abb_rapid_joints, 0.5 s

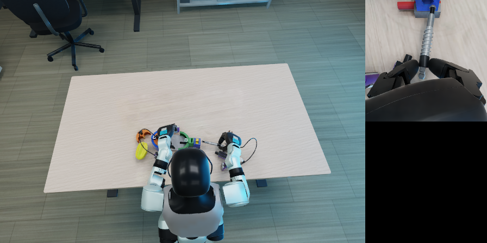R joints -18 -20 2 -1 -48 29 19, 302 -175 52, 7 49 -87, 99 -15 0, 17, tips -11 67 125, -8 90 121, -47 42 56. L joints -38 8 -13 11 65 28 -28, 345 66 66, -5 -42 -91, 99 -14 2, 88, tips 18 28 125, 20 131 131, 46 40 54. Camera -112 27 1105, 47 -1 -88, -5 -100 -2
T_ROB_R: MoveAbsJ [-17.6,-20.0,1.7,-0.6,-47.9,29.2,19.3], vmax, fine, tool0;
T_ROB_R: g_MoveTo 16.6;
T_ROB_R: Set_thumb [-10.7,67.3,125.5];
T_ROB_R: Set_index [-8.0,89.6,121.0];
T_ROB_R: Set_middle [-46.9,42.4,55.6];
T_ROB_L: MoveAbsJ [-38.1,8.1,-12.9,10.8,64.9,27.8,-28.3], vmax, fine, tool0;
T_ROB_L: g_MoveTo 88.2;
T_ROB_L: Set_thumb [18.0,27.5,125.2];
T_ROB_L: Set_index [19.5,131.4,130.8];
T_ROB_L: Set_middle [45.8,39.6,54.2];

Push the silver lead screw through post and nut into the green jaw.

T_ROB_R: MoveAbsJ [-17.6,-20.0,1.7,-0.6,-47.9,29.2,19.4], vmax, fine, tool0;
T_ROB_R: g_MoveTo 0.0;
T_ROB_R: Set_index [-8.0,89.7,121.1];
T_ROB_R: Set_middle [-46.9,42.4,55.5];
T_ROB_L: MoveAbsJ [-37.2,6.0,-13.6,15.5,64.7,26.8,-23.4], vmax, fine, tool0;
T_ROB_L: g_MoveTo 94.0;
T_ROB_L: Set_thumb [17.9,28.2,125.4];
T_ROB_L: Set_index [19.4,130.7,130.9];
